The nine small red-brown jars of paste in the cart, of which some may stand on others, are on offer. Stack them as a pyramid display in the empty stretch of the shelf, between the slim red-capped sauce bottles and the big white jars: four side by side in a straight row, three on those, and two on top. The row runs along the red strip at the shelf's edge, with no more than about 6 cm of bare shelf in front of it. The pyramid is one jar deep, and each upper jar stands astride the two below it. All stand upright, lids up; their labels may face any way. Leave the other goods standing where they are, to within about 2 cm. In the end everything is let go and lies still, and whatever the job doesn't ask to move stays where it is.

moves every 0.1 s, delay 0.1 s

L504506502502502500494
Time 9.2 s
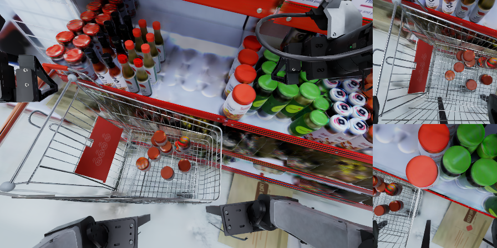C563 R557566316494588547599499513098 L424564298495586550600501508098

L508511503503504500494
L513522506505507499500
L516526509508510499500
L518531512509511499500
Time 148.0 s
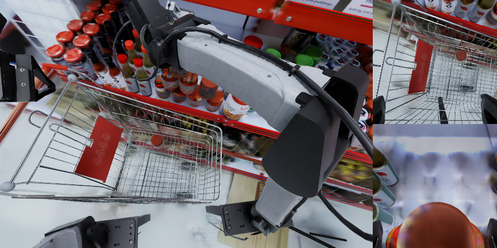C563 R494589356517561577597502478091 L424564298495587550600502507087

R496512460494498495500
R495532462494498494500
R492546464495498495500
R493539475496498496500
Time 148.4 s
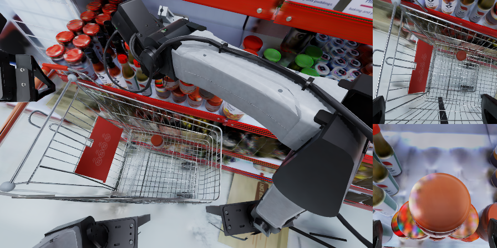C563 R491589347516561577598500480091 L424564298495587550600502507087

R492536479498498498500
R492533483
R491543479498498498500
R491538481498497497500
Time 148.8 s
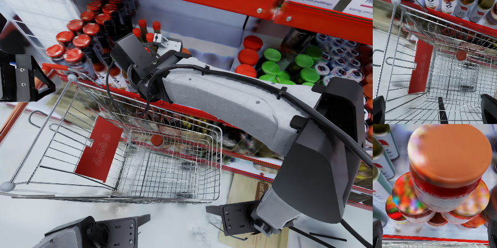C563 R489600342517561577598497481091 L424564298495587550600502507087

R491540482498497497500
R491547483497497496500
R492557481496497494500
R493553483495497494500
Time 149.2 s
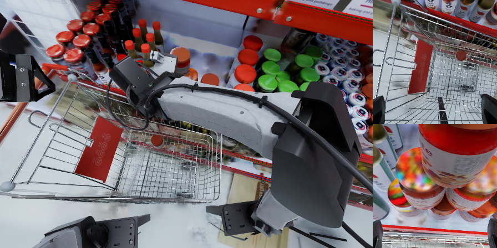C563 R485608338515559579598498483091 L424564298495587550600502507087

R493554482495497494500
R493553482496497495500
R492557480497497495500
R494553480496497495500
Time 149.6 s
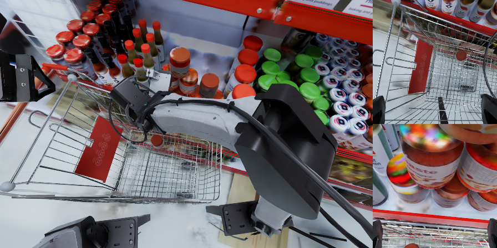C563 R482620335515559579599496485091 L424564298495587550600502507087

R494552481496497495500
R494552481497497495500
R494557480497496495500
R498552480496496494500
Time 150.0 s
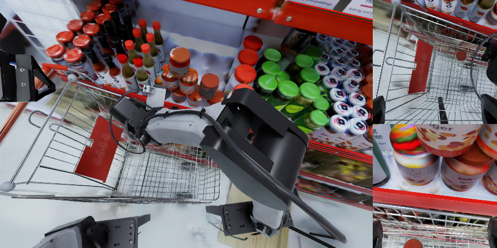C563 R478631332513558580599495487091 L424564298495587550600502507087

R498552480496496494500
R497550481497497495500
R496557479498496495500
R500549480497497494500
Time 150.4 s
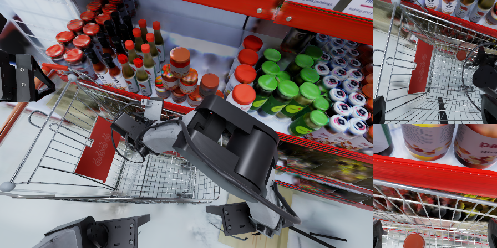C563 R475643329511557581599495490091 L424564298495587550600502507087

R500549481497497494500
R496547483498497496500
R493553483498496496500
R490557482498495496500
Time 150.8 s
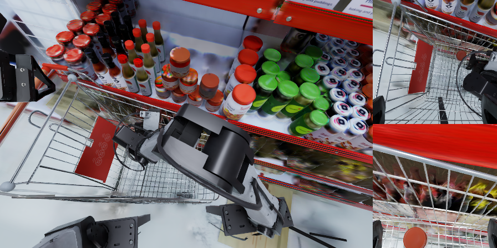C563 R473652326510556582599494492091 L424564298495587550600502507087

R488555483499495496500
R488553484500495497500
R490554484500495496500
R494555483499495494500
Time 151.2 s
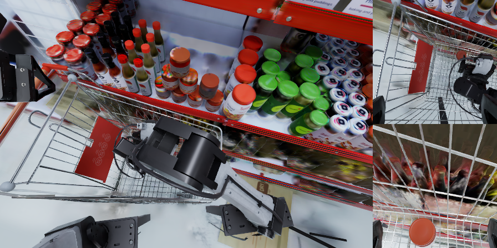C563 R467669323507555583600494496091 L424564298495587550600502507087

R497557483499494493500
R502544485498495493500
R503545487498495492500
R502548489498495492500
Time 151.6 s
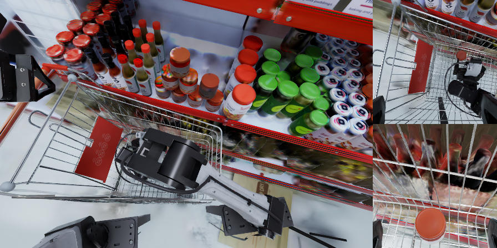C563 R463680321504553585600495499091 L424564298495587550600502507087

R500552490499494493500
R506555490498494491500
R510551493497495491500
R509544496497496492500
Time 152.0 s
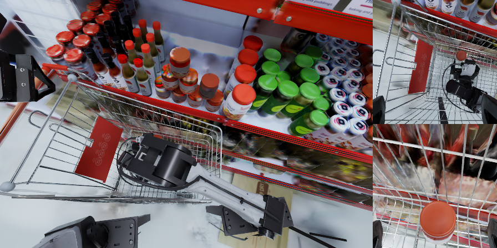C563 R461693321502551586600494501091 L424564298495587550600502507087

R509533496497497493500
R511530496497497493500
R514530497496497493500
R516531498496498492500
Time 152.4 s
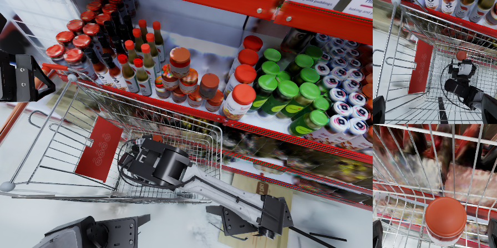C563 R459698322500550587600496503091 L424564298495587550600502507087

R518531497495498492500
R516530496495498492500
R515527493495497492500
R514527493494497492500
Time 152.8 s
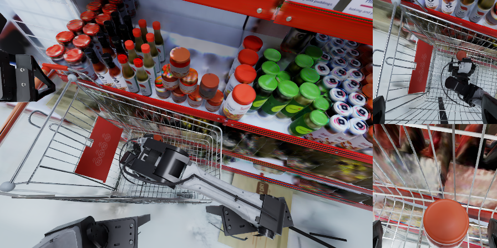C563 R459701325500549587600496502091 L424564298495587550600502507087

R515528494494497492500
R515529495494497492500
R516529493494497492500
R516527490494497492500
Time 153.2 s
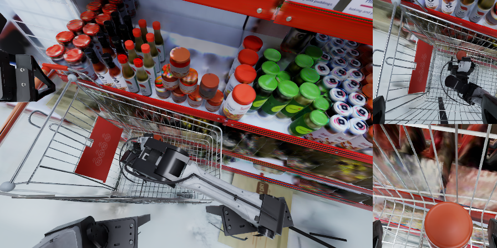C563 R459702326500548588600496502091 L424564298495587550600502507087

R515525489494497492500
R513524489494496492500
R513524489494496492500
R514524488493497492500
